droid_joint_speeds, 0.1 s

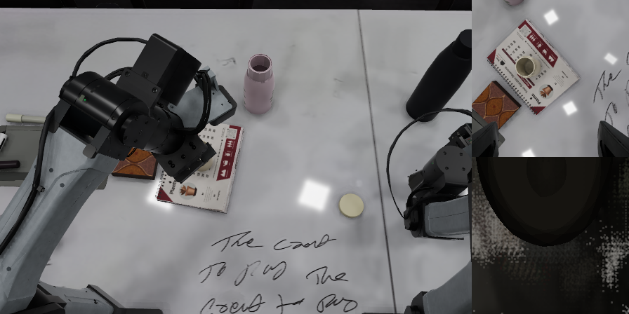R joints -3 100 22 78 59 4, 326 -451 157, 46 -89 0, -88 -46 -7, 80. L joints -33 85 103 -86 1 19, 254 121 300, 32 -22 -92, -77 -62 -12, 71. Camera -47 33 900, 42 2 -91, 2 -100 -1

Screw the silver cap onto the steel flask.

[0.00, 0.25, -0.01, 0.24, 0.00, -0.04, 0.60, 0.00, 0.06, 0.12, -0.17, 0.01, -0.02, 0.28]
